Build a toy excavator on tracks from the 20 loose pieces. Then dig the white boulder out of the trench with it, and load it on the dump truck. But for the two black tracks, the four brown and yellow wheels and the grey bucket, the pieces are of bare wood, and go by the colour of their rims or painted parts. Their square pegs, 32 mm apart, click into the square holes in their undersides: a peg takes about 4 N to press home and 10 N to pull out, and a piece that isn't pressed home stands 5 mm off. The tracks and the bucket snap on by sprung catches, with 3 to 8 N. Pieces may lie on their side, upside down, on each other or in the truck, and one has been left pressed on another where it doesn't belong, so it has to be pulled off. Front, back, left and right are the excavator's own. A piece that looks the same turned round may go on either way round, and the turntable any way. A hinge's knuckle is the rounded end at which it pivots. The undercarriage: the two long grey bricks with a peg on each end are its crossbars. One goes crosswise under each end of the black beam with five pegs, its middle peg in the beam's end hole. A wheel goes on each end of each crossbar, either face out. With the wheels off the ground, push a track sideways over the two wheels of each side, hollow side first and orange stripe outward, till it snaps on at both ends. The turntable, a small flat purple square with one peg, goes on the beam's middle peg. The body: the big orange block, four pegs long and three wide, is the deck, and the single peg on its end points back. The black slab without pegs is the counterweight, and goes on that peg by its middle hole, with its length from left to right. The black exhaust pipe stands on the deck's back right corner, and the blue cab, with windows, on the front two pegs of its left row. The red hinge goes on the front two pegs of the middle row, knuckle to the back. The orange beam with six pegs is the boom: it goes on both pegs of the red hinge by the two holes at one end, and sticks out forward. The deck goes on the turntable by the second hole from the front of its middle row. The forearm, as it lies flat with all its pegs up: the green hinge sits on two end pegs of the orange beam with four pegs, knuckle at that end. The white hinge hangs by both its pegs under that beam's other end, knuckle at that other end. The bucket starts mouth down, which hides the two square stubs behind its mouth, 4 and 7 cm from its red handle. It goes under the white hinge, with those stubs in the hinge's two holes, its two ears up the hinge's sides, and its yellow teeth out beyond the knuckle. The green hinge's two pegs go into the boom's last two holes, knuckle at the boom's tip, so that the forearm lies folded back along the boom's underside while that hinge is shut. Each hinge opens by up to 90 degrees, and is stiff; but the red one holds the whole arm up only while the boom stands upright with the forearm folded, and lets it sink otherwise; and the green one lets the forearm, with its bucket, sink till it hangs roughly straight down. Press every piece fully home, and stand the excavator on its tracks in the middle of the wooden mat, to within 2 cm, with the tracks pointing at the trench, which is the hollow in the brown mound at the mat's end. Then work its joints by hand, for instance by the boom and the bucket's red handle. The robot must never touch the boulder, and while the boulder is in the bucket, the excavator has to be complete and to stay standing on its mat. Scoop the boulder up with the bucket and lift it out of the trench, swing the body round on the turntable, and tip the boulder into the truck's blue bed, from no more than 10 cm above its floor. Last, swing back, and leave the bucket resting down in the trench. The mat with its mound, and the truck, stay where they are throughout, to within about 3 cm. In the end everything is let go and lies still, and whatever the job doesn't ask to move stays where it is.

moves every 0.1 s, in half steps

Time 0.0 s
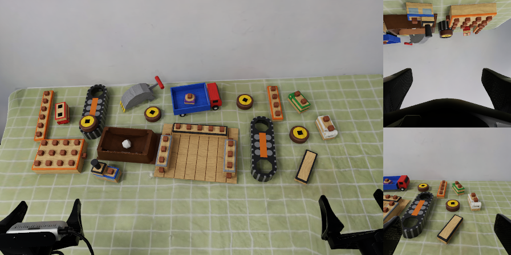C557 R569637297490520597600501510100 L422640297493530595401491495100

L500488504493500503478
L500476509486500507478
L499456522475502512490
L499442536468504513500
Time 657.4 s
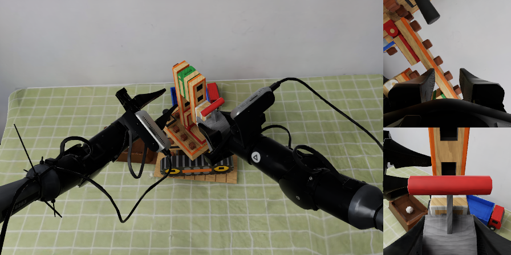C557 R503625334438533571576500566041 L482622348568511573443445561035

L489480492531494534500
L491482491531496534500
L494482487530496532500
L497484484530498532500
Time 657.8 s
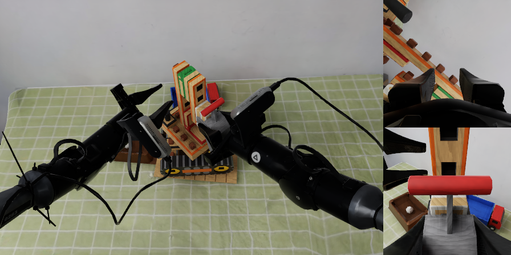C557 R503625334438533571576500566041 L481617347564508576453425547035

L499484483529498535500
L504486480529498535500
L507488477529498535500
L511490473529500535500
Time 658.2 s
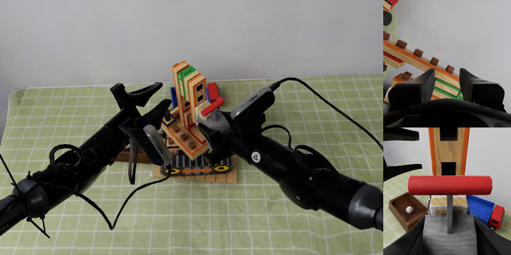C557 R503625334438533571576500566041 L481613344562505578468411531035

L517492470529502535500
L525494464529506533500
L533498458529508533500
L543502449529512533500
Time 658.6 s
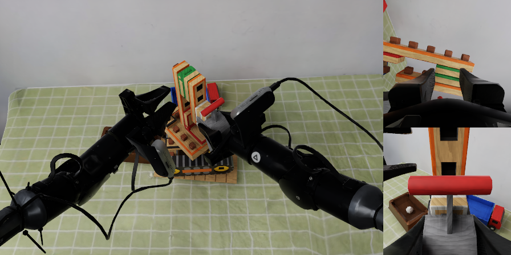C557 R503625334438533571576500566041 L485611339565502576486402515035

L546506448527512529500
L536508459519510522500
L530508464515508517500
L526504466513508514500
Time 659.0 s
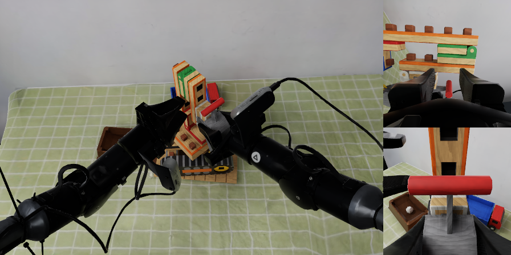C557 R503625334438533571576500566041 L491611332569502573499400504035

L524504467513508514500
L521506470512508512500
L519506474509506509500
L511504482505504506500
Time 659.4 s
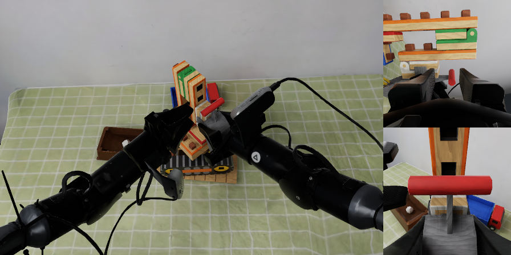C557 R503625334438533571576500566041 L494611329571502571505400499035

L514502487506504504500
L515502491504504505500
L519504489507506506500
L523504492505506506500
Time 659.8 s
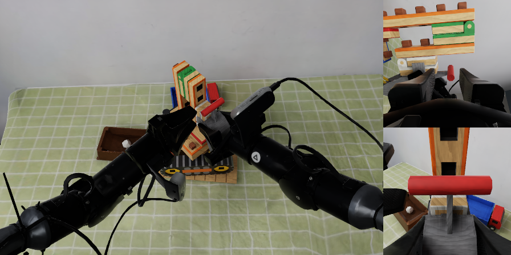C557 R503625334438533571576500566041 L496611327572501569507400495035

L517504494504504505500
L514504496
L508506498
L508506498
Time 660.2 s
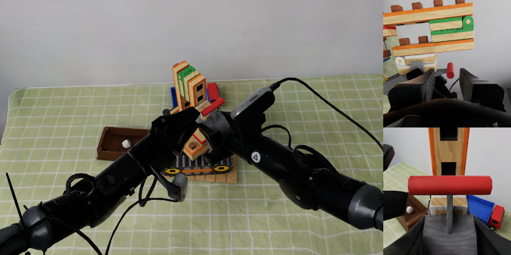C557 R503625334438533571576500566041 L497611327573501569508401493035

L508506498
L508506498
L506502499
hold
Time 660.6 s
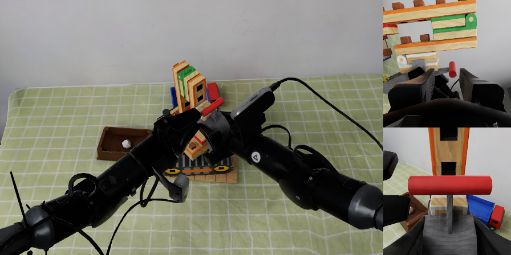C557 R503625334438533571576500566041 L498612326573502568509401494035

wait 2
L503502501
L504502503
L508500507
L512498512
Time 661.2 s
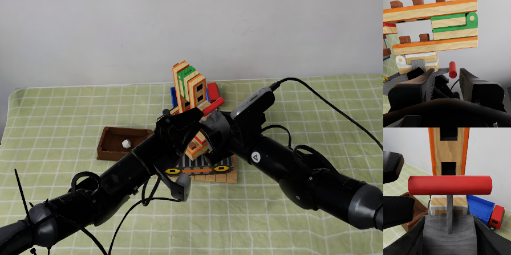C557 R503625334438533571576500566041 L499612327573502568509401493035

L512498512
L512500512
L512502512
L510502511
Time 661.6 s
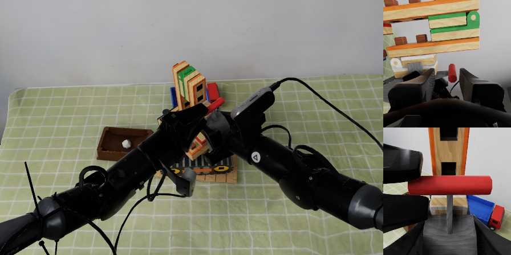C557 R503625334438533572576500565041 L501612329573501568508401493035

L509500509
L509500509
L505500506
L503500505
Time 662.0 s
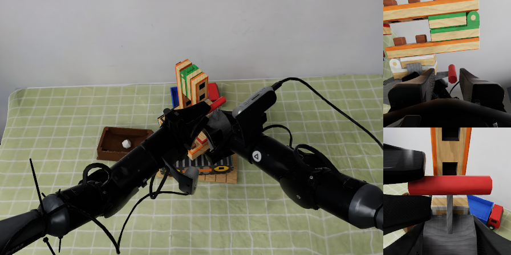C557 R504625335439533572576501565041 L502612330573501568508401493035

R496502497 L502500504
R496502497 L502500504
L502502504
L502500504
L502500504
L502500504
L502500504
L502500504
L495500498
L489500492
L489502490
L485502487
L482500486
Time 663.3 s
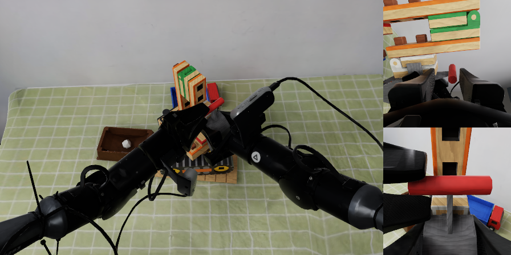C557 R503625334438533571575498566041 L501612329573501568508401493035

L482500484
R506500504 L482500486
R507500506 L483502488
R507500506 L483502488
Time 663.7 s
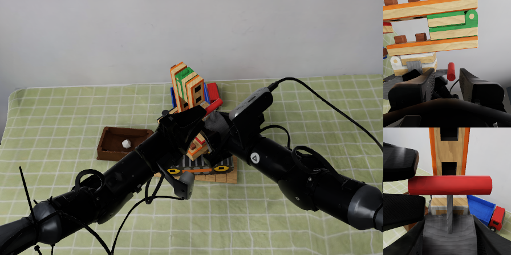C557 R502625334438533571575498566041 L500611327573501568508401493035

R507500506 L486502489
R504500505 L489502492
R504500503 L490504493
L491504495
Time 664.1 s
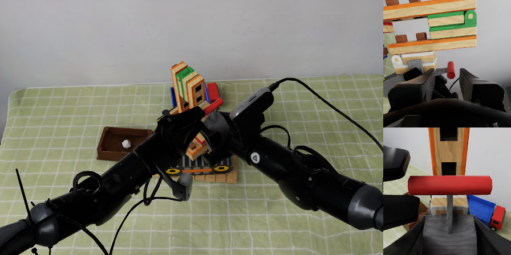C557 R503625334438533571575499566041 L499611327573501568508401493035

L491504495
L491502495
L494502496
L496502497
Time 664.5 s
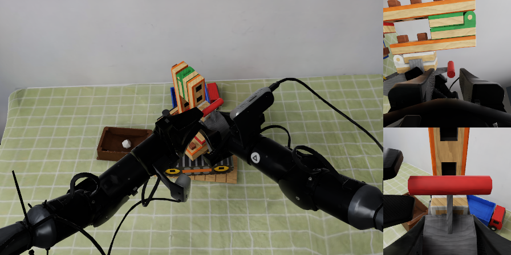C557 R503625334438533571575500566041 L498611326573501568508401493035

hold
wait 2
L501510502
L503516505
L508514512
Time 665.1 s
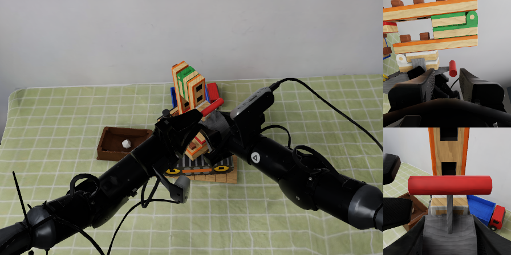C557 R503625334438533571575500566041 L498612326573502568508401494035

L514508516
L516504515
L517496517
L517498517
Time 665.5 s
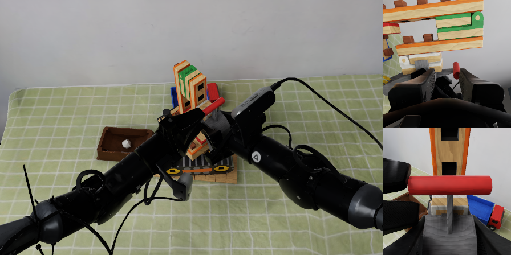C557 R503625335438533572576500565041 L499613328573502568509401494035

R496500497 L517498517
R496500497 L517498517
R496500495 L517498517
R495500494 L516498515
